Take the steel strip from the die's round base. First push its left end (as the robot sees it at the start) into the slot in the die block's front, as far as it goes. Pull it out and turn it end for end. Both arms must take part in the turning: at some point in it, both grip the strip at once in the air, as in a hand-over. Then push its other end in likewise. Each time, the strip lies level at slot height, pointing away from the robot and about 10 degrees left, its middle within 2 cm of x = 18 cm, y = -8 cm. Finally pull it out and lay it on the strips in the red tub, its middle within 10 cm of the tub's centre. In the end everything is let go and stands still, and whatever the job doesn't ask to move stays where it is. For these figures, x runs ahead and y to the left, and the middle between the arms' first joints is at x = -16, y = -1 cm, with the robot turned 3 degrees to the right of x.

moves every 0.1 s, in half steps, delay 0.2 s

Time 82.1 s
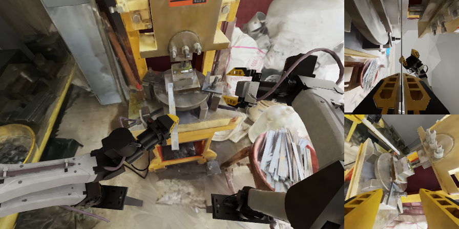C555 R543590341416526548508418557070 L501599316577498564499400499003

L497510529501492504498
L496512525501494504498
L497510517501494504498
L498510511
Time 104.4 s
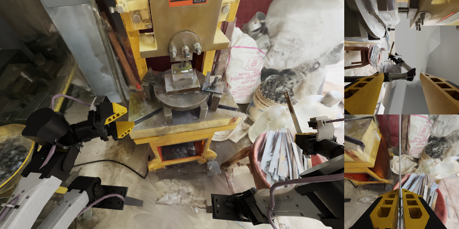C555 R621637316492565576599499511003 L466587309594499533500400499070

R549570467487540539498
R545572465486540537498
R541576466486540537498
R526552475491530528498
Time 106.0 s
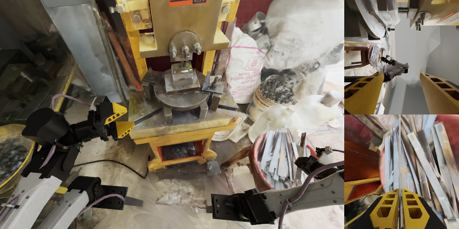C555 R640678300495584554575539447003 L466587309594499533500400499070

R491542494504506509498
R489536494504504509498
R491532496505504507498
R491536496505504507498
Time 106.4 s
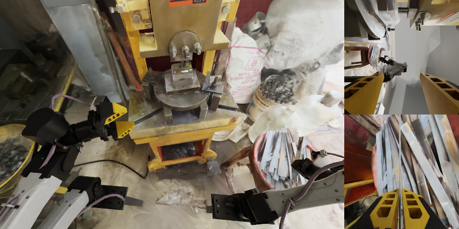C555 R641685300496585553574538444003 L466587309594499533500400499070

R491532494505504507498
R489524494503504508498
R491520496505504507498
R491522496505504507498
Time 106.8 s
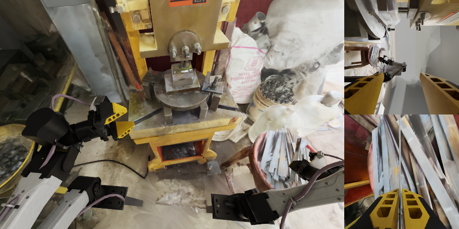C555 R641689300496585553574538444003 L466587309594499533500400499070

R489526496505504507498
R489528496505504507498
R491520496505504507498
R489514494504504509498
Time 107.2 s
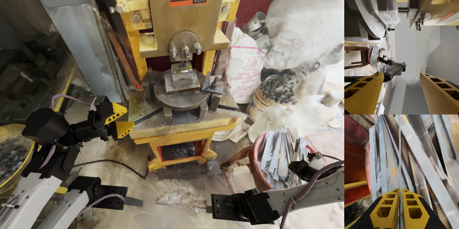C555 R641691300496585553574538444003 L466587309594499533500400499070

R491510496506504509498
R491508496505504507498
R487510494506504509498
R485510495504504509498
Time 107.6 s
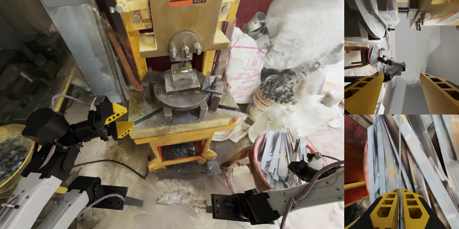C555 R641692300497585553574538444003 L466587309594499533500400499070

R485508497506504509498
R488504500505502507498
R490500502505500505498
R490500502
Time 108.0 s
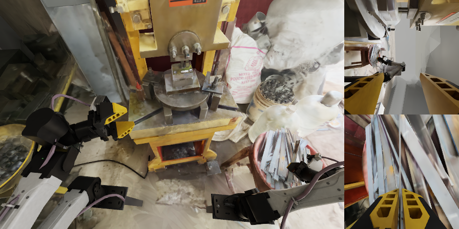C555 R641693299496584553572540443003 L466587309594499533500400499070

R494500501
R496502499
R496502499
R496502499
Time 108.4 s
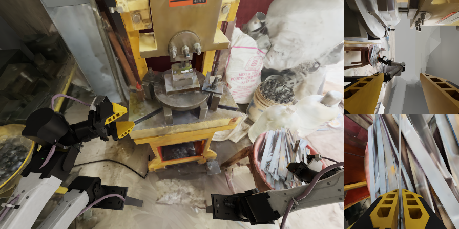C555 R640693299495583555571542444003 L466587309594499533500400499070

R496502499
R496502499
R496502499
R496502499
R496502499
R496502499
R496502499498500500514
R498500498498500500514
R500500498498500500511
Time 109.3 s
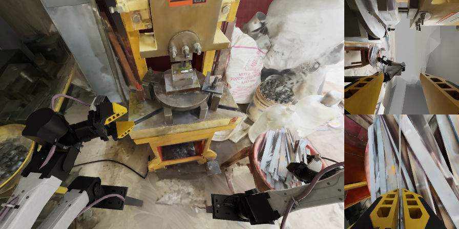C555 R640693299494583555571542444004 L466587309594499533500400499070

hold
hold
hold
R503486493
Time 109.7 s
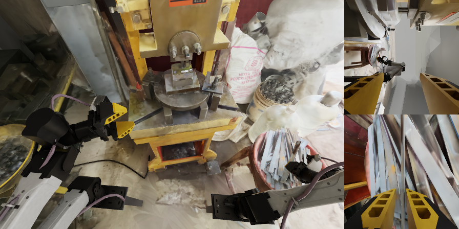C555 R640693299494583555571542444016 L466587309594499533500400499070

R502470487
R507456481499500496514
R519440480500500490514
R525420481502498487507
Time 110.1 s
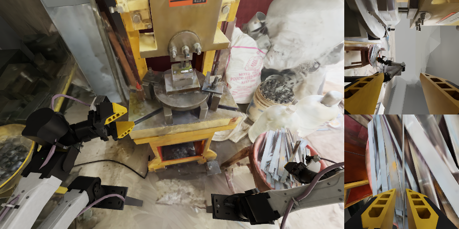C555 R638693298491583554569545443020 L466587309594499533500400499070

R523408484502498487500
R524392486502498487500
R528380489501498486500
R533370490503498483500
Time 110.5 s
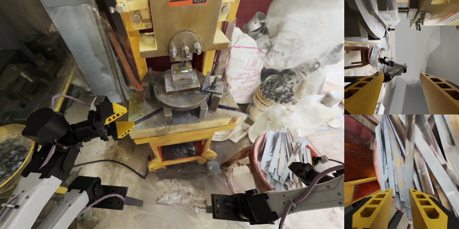C555 R637683295489583554568546443030 L466587309594499533500400499070

R543364490502498479500
R546398496504498477500
R545436500504498477500
R531466501503498485500
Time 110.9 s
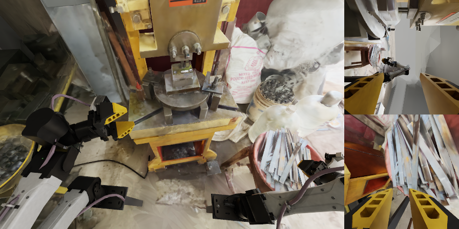C555 R636667292488583554567546443030 L466587309594499533500400499070

R525474502502498487500
R527474501502500487500
R525474502502500489500
R518478501501500492500
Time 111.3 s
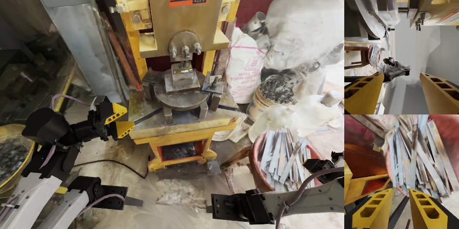C555 R638664292491583554569544443030 L466587309594499533500400499070

R513486502501500494500
R502496502
hold
hold
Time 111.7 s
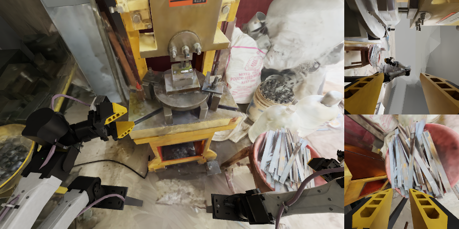C555 R641661292495583555571542444030 L466587309594499533500400499070

hold
hold
hold
hold
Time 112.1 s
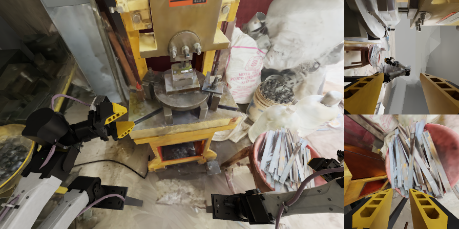C555 R641661292495583555571542444030 L466587309594499533500400499070

hold
hold
hold
hold
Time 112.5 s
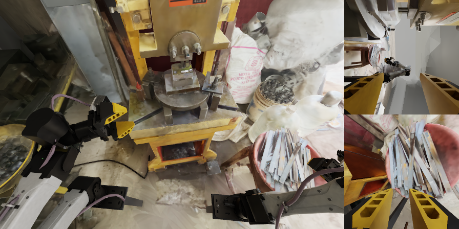C555 R641661292495583555571542444030 L466587309594499533500400499070

hold
hold
hold
hold
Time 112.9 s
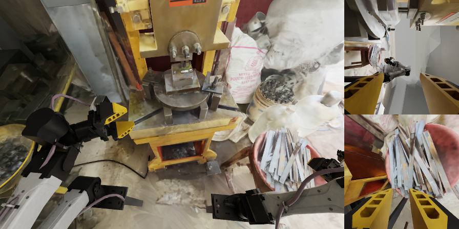C555 R641661292495583555571542444030 L466587309594499533500400499070

done
